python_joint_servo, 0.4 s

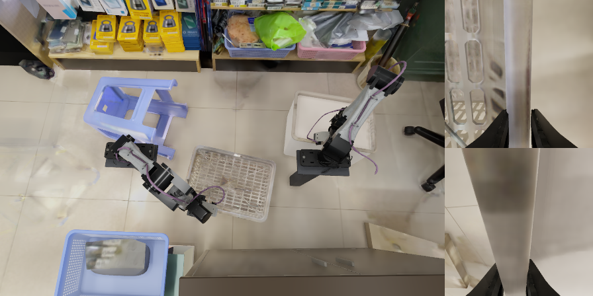R joints -30 144 27 28 18 -113, 130 -535 272, -14 -28 -95, 98 -14 -11, 16. L joints -127 152 60 12 -6 -26, -197 111 239, -2 -21 -98, -98 19 -2, 16. Camera -284 -1 1507, 29 2 -96, 4 -100 -1
right.servo_j([-0.518, 2.522, 0.475, 0.491, 0.314, -1.964])
right.gripper.move(0.016)
left.servo_j([-2.223, 2.652, 1.050, 0.214, -0.112, -0.452])
left.gripper.move(0.016)

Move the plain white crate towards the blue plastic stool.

right.servo_j([-0.150, 2.314, 0.497, 0.289, 0.303, -1.521])
right.gripper.move(0.000)
left.servo_j([-2.222, 2.652, 1.051, 0.231, -0.120, -0.452])
left.gripper.move(0.000)
